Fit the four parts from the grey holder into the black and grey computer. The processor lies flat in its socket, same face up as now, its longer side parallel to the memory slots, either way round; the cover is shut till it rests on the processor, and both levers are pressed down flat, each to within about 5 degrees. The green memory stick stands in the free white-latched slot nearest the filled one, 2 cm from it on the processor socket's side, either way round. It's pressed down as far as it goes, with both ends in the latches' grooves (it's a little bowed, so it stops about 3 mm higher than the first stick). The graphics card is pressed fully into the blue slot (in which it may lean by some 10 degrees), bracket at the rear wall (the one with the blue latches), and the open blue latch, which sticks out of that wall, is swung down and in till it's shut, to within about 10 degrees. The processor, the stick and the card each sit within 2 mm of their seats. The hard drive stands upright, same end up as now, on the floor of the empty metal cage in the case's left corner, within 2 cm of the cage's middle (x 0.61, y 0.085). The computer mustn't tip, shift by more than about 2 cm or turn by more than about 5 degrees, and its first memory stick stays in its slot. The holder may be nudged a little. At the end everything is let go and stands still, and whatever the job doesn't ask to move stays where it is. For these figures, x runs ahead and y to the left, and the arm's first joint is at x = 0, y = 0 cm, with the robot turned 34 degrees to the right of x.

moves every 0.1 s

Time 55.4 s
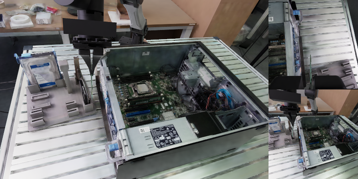C547 R477582334507588453403495476000

R554480526500447501500
R554479526498447501500
R552478526495448502500
R556478526494447501500
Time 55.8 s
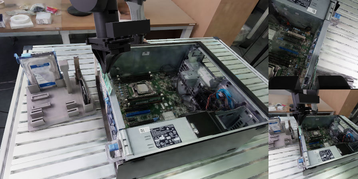C547 R486582338520590461424489436002

R565480528494445499500
R568481526493445499500
R557486523490447501500
R547490521489449503500
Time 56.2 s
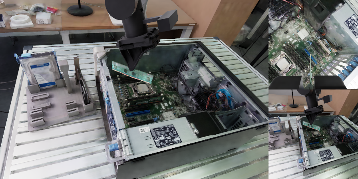C547 R505583344538589475467488407000

R543504520492450503500
R541516518495451504500
R535537515503459501500
R526552512510467500500
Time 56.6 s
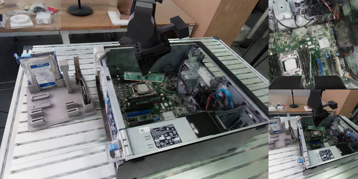C547 R515591349542590491506488401000

R514558507509478499500
R507564506507484499500
R503548505503489500500
R502528497496491500500
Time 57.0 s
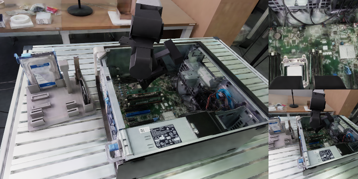C547 R519613353542590512524501403000

R502509490493494500500
R501500491494496499500
R501494493495497499500
R502493496497498499500
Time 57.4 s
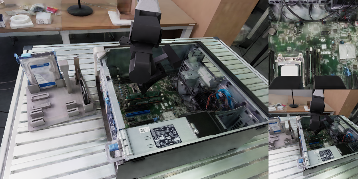C547 R519616351542590509527497404000

R502493498
R502493499
R502493499
R501493499
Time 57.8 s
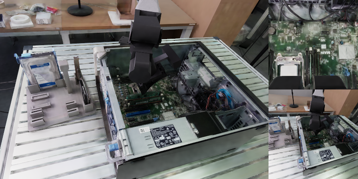C547 R519616351542590509528497404000

R501493499
R501494499
R502495499
R502495500
